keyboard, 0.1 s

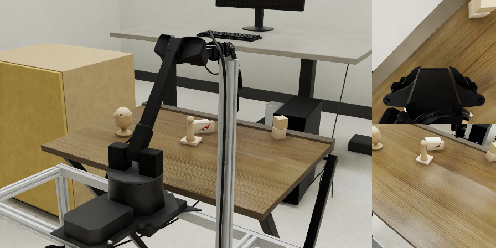R 118 378 1207, 12 99 3, 22 1 -97, 41. Camera 449, 0 33 94, 100 0 0

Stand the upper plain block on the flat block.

> d13 r2 s5 l1
